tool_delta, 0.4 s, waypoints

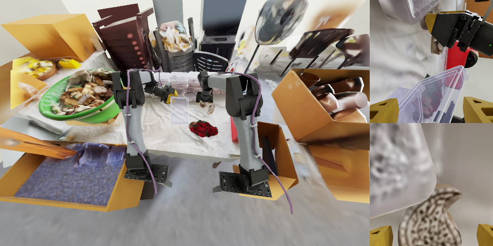R 115 537 572, 2 93 36, 100 0 -7, 62. L -88 461 538, 90 42 -5, 42 -91 -3, 48. Camera 569, -4 81 58, 100 5 0

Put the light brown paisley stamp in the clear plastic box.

R502499499500500500469 L500500499501500500501
